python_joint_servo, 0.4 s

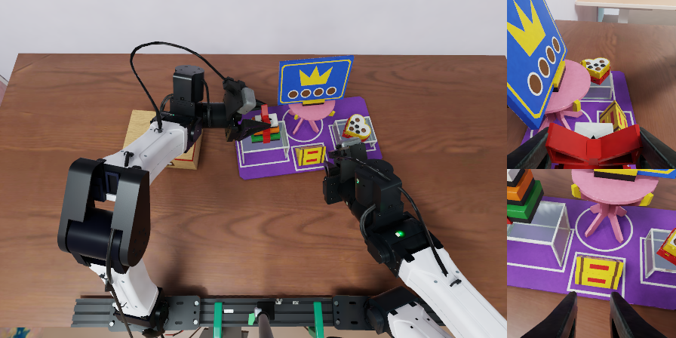R joints 22 61 31 -6 5 4, 312 -144 171, 79 21 -58, 26 -97 0, 22. L joints -13 113 72 5 65 34, 425 8 187, 15 -96 -25, -99 -15 -1, 50. Camera 67 36 793, 35 -1 -94, 0 -100 1
right.servo_j([0.381, 1.062, 0.542, -0.105, 0.081, 0.063])
right.gripper.move(0.022)
left.servo_j([-0.219, 1.980, 1.254, 0.093, 1.141, 0.595])
left.gripper.move(0.050)

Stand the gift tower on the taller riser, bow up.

left.servo_j([-0.223, 2.016, 1.237, 0.129, 1.138, 0.595])
left.gripper.move(0.008)
